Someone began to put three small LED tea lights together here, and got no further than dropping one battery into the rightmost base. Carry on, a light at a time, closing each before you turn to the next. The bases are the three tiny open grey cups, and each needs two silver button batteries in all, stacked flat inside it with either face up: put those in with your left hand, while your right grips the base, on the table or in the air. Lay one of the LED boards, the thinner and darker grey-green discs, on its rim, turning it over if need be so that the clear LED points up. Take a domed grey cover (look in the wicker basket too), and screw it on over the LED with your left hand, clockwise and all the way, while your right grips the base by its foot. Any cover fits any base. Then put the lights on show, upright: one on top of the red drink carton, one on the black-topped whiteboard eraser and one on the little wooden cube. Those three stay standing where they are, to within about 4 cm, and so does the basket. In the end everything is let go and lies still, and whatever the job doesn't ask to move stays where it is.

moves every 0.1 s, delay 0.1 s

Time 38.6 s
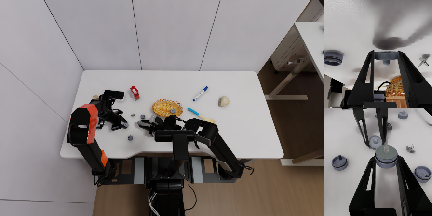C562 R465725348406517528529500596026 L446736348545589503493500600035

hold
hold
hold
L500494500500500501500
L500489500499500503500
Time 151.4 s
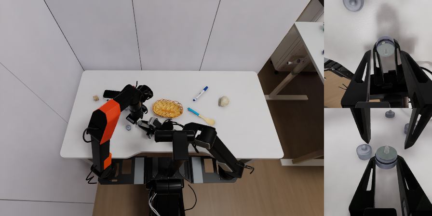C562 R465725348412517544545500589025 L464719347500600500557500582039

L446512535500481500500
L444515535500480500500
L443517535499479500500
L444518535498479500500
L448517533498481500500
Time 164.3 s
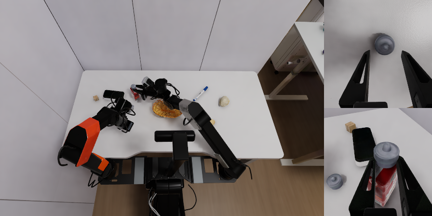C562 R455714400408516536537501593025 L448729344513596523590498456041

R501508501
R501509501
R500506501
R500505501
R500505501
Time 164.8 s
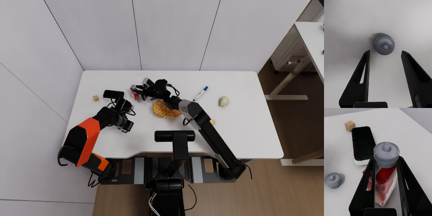C562 R454715400408516536537500593025 L448729344513596523590498456041

R501505500
R501505500
R501505501
R501504501
R500504500
R500504500
R500504500
R500500500
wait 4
R500500500500500500520 L501507501
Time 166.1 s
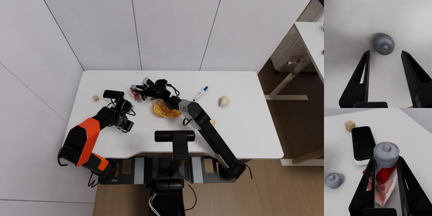C562 R454715400408516536537500593025 L448729344513596523590498456041

R500500500500500500520 L501515502
R510497496500500500517 L501519501
R519494492 L501519500
R533486484 L501514499
R540479476 L500510499
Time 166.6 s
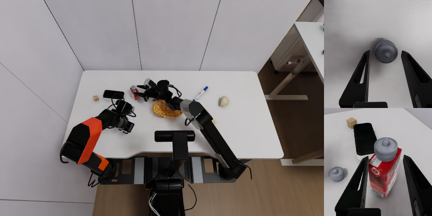C562 R459716398408518536537501593044 L448734345513596524590498457041

R538472472502500502500 L500506499499501501460
R532469471503500503500 L500504500499501501460
R523477478 L496496505499498501471
R517483484 L491489509499495501471
R509488492 L480484520500490500471
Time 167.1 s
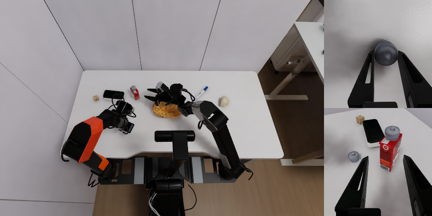C562 R474708387408517536537501593044 L447734345512597523591499458030

R504491497 L472483528501487500490
R500490499 L462487538500485500490
R500490499 L457492543500485500490
R499490499 L455496544499484500490
R500490499 L456499542498484499490
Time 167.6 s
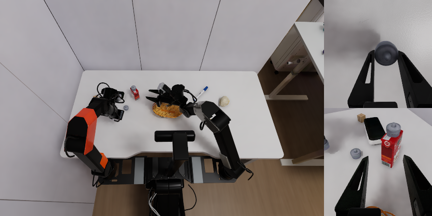C562 R476708386409518536537502593044 L431727360506596527598500478030

R500492499 L456499542498484499490
R500495500 L456499542498484500490
L456500542499484500490
L456501542499484500490
L456501542498485500490
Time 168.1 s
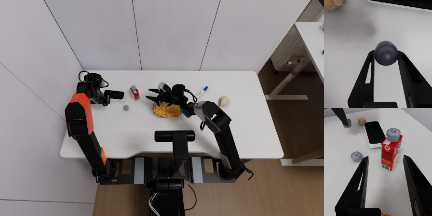C562 R476706385408516536537501593044 L410723379500596528600499504030

L455502543498486500490
L465506535498489500490
L474511525498490499490
L488515513498495499490
L495515506
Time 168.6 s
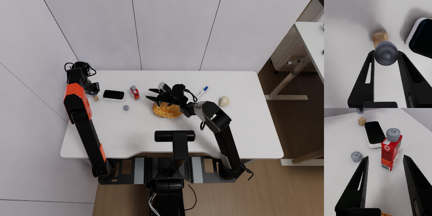C562 R476706385408516536537501593044 L394723394495596526597499524030

L499510501
L499505500
L500503501
L500503501
L500503501
L500503501
L500502501
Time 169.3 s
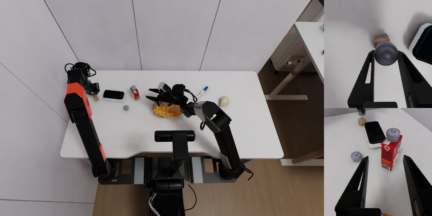C562 R476706385408516536537501593044 L393725395495597526597499525030

hold
hold
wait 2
L500504499
L499509498
L500509497
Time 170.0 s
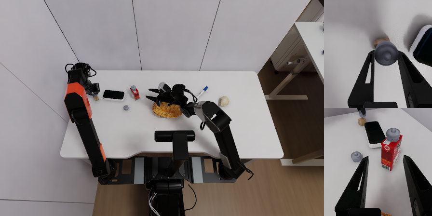C562 R476706385408516536537501593044 L393727396495597525597499524030

L500506497
L500502498
L500502498
hold
hold
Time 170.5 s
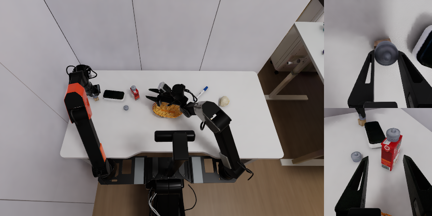C562 R476706385408516536537501593044 L393729395495596526597499524030

hold
hold
L499500499500499500515
L499500499500499500515
L499500499500500500513
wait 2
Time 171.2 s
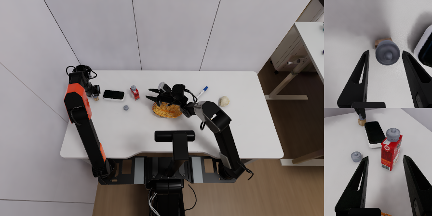C562 R476706385408516536537501593044 L393730395495597525597499525043

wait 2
L501488499
L501477498
L508473497501504500500
L515476495501509500500
L540490486501513500500
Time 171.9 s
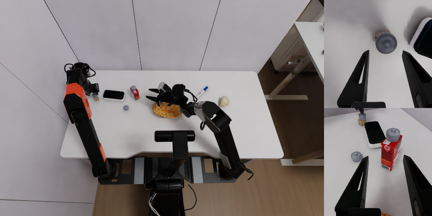C562 R476706385408516536537501593044 L394724393495597524598499522043

L562501480502516500500
L572507473501518500500
L569505474501518500500
L560504477501516500500
L555505480501515499500
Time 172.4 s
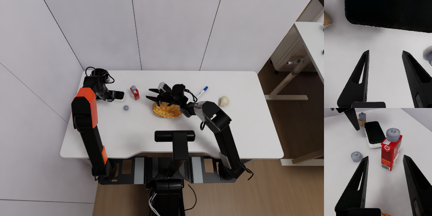C562 R476706385408516536537501593044 L420726384501597525600499497043

L545505483501513499500
L539504485501511500500
L529502489501507500500
L522502492501506500500
L511500496500503500500
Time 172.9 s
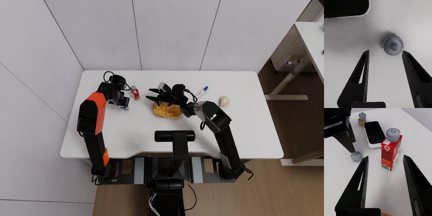C562 R476706385408516536537501593044 L439729377506597525598499480043

L505499498
L502499500
hold
hold
hold
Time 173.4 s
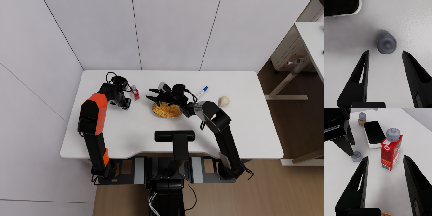C562 R476706385408516536537501593044 L440729377507597524598499478043

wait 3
L501507501
L503515503
L503518501
L502520499
L500515499
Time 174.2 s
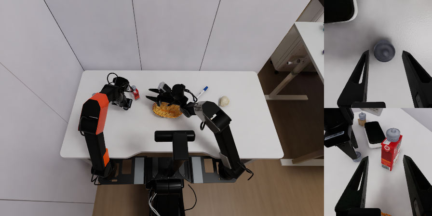C562 R476706385408516536537501593044 L442732378507596526598499478043

L499510499
L499506499500500500460
L499504499500500500460
L499502498499500500470
L499502498499500500471
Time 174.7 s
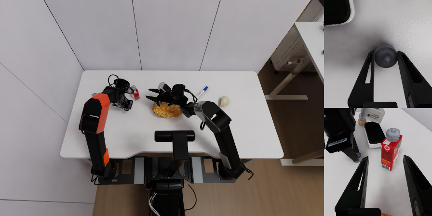C562 R476706385408516536537501593044 L442735378507596526598499478030

L499502499499500500471
L499502499
L495492503499498500490
L492482508499496500490
L483474520501493500490
L476470530502491500490
L464475540501489500490
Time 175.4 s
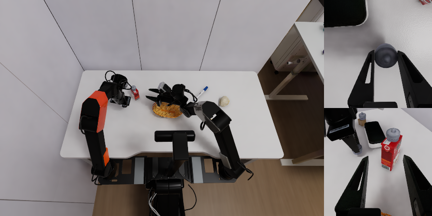C562 R476706385408516536537501593044 L438728381506597525599499483030

L457482548500489500490
L461494543500490500490
L470503533499492500490
L484510517498495500490
L494512509
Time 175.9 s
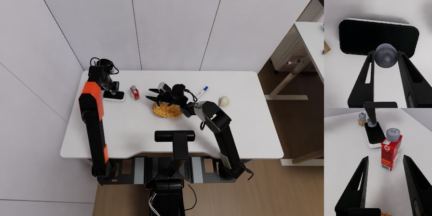C562 R476706385408516536537501593044 L423721398502596527600499498030

L498508502
L499503500
hold
hold
L499498501
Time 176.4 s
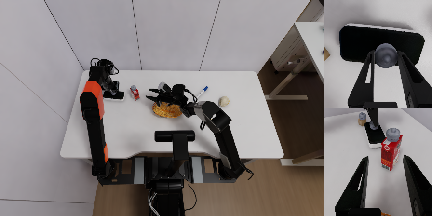C562 R476706385408516536537501593044 L422724399502597525600499499030

L499498501
hold
L498503500
L498508501
L499509500
L499507500
L500504500
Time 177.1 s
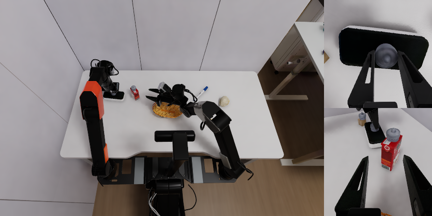C562 R476706385408516536537501593044 L421727400501597526600499500030

L500502499
hold
hold
hold
hold
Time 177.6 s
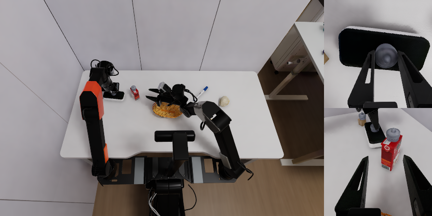C562 R476706385408516536537501593044 L421727400501596526600499500030

L500501499500500500516
L500501500500500500516
L500500500500501500514
hold
hold
hold
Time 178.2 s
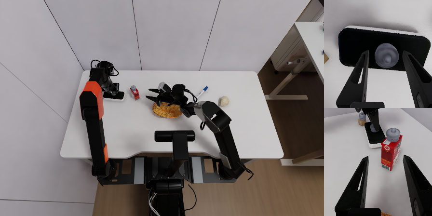C562 R476706385408516536537501593044 L421728400501597526600499499044

hold
L500491499
L500481497
L500473484
L499470471
L499471461
L499472461
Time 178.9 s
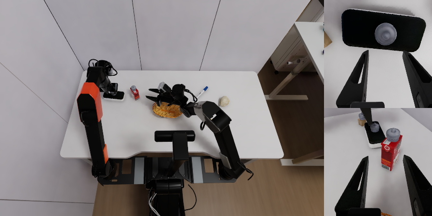C562 R476706385408516536537501593044 L421720392501597524600499499044

L500479469
L500483478
L500490489
L500495496
L500498499
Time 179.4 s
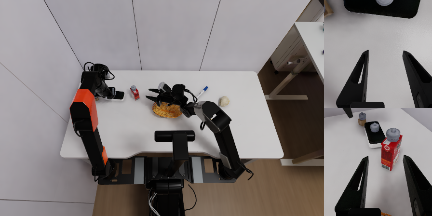C562 R476706385408516536537501593044 L421713381502597525600499499044

hold
hold
hold
hold
hold
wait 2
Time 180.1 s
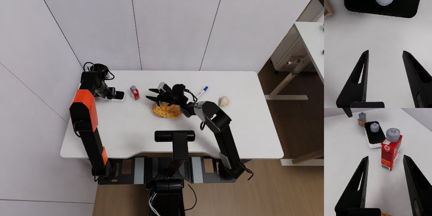C562 R476706385408516536537501593044 L421713381502597526600499499044

hold
hold
hold
hold
hold
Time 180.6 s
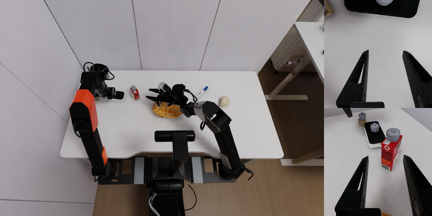C562 R476706385408516536537501593044 L421713381502597526600499499044

hold
hold
hold
hold
hold
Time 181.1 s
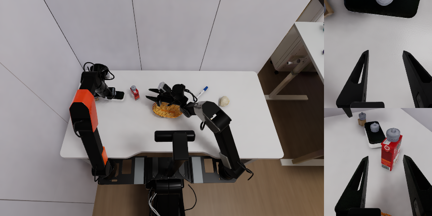C562 R476706385408516536537501593044 L421713381502597526600499499044

done
